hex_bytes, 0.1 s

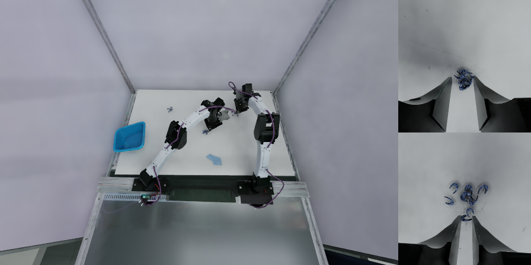R 282 907 679, -16 89 43, 94 1 34, 19. L 70 916 547, 21 97 10, 37 2 -93, 37. Camera 952, 0 87 49, 100 0 0

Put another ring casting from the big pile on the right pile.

800800800800800800FFF7FB80480C7F67F67F8975
